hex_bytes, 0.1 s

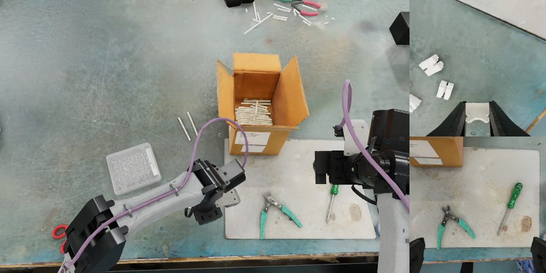R 300 608 264, 1 90 44, 100 -1 0, 90. L -2 838 225, -4 100 1, 36 2 -93, 18. Camera 907, 0 87 49, 100 0 0

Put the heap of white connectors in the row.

8008008008008008000008A482882B8347AB8CAF4A
